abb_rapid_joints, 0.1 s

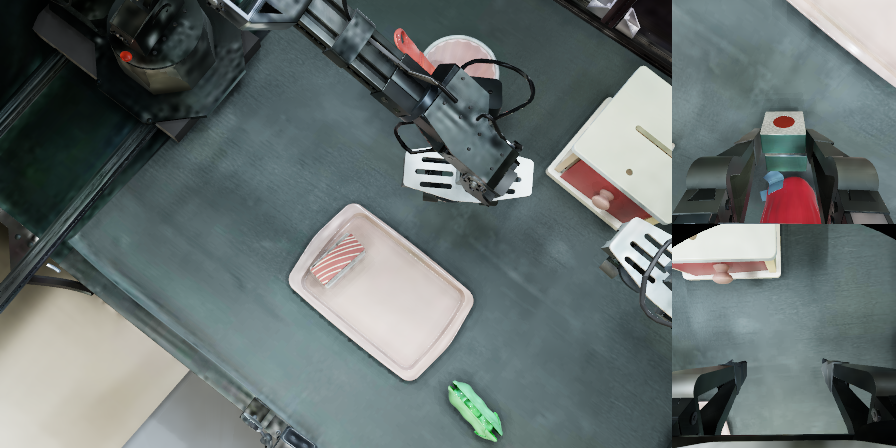R joints -12 -12 33 -8 67 88, 78 -195 143, 14 -1 -99, -10 -99 -1, 64. L joints 6 26 2 10 65 -121, 76 38 46, 16 8 -98, -54 84 -2, 37. Camera -189 37 865, 16 11 -98, 61 -80 1
T_ROB_R: MoveAbsJ [-12.2,-12.3,32.8,-7.9,67.3,87.8], vmax, fine, tool0;
T_ROB_R: g_MoveTo 64.0;
T_ROB_L: MoveAbsJ [6.1,26.2,2.1,10.3,65.5,-121.4], vmax, fine, tool0;
T_ROB_L: g_MoveTo 37.1;

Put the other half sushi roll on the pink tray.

T_ROB_R: g_MoveTo 64.3;
T_ROB_L: MoveAbsJ [5.5,25.6,1.1,10.1,67.1,-121.6], vmax, fine, tool0;
T_ROB_L: g_MoveTo 0.0;
